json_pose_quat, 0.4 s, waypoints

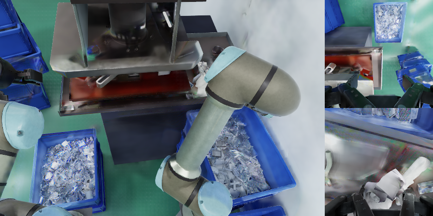R 628 -494 53, 53 13 -84, -24 97 0, 61. L 372 297 440, 47 -3 -88, 2 100 -2, 88. Camera -113 5 995, 53 -16 -83, -17 -98 8
{"right": {"position": [0.628, -0.494, 0.053], "rotation": [0.280, -0.117, 0.952, 0.034], "gripper": 0.061}, "left": {"position": [0.372, 0.297, 0.440], "rotation": [0.243, 0.009, 0.970, -0.011], "gripper": 0.088}}

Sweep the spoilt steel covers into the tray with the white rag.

{"right": {"position": [0.621, -0.494, 0.080], "rotation": [0.281, -0.117, 0.952, 0.034], "gripper": 0.062}}
